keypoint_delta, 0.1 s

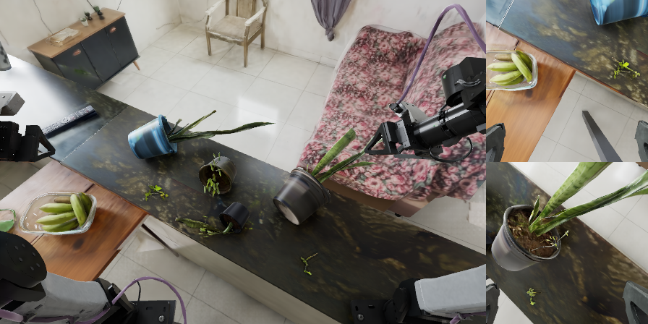R 331 442 356, -38 89 26, 92 35 16, 90. L -441 383 310, -1 89 45, 100 0 1, 90. Camera 692, 0 80 59, 100 0 0

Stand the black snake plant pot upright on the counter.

R482537528496478466401477463
